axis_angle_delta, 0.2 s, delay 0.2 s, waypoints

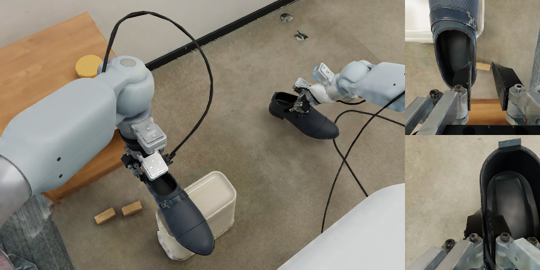R 475 -524 148, 40 32 -86, 45 -89 -12, 5. L 419 38 432, -19 11 -98, -2 99 12, 22. Camera 121 86 1202, 37 -26 -89, -56 -83 0

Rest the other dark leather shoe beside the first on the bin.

right position: 0.5 1.8 8.6; rotation: 0.77 -0.28 0.58 1.1; gripper: 0.0
left position: 0.1 0.0 -0.1; rotation: 0.74 0.20 0.64 0.2; gripper: 2.2
